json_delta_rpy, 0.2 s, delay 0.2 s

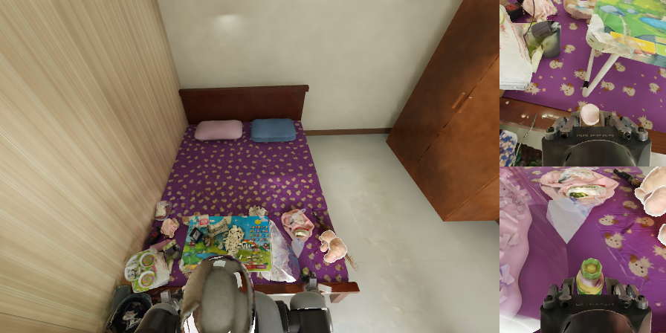R 384 -438 19, 74 -11 -67, -15 -99 0, 50. L 286 360 186, 61 -6 -79, 12 -98 16, 32. Camera -95 -66 1607, 70 -2 -72, -6 -100 -3

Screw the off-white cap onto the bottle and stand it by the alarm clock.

{"right": {"position": {"x": 0.7, "y": 0.4, "z": -0.2}, "rotation": {"roll": 0.1, "pitch": 0.3, "yaw": 0.1}, "grip": 0.00}, "left": {"grip": 0.00}}
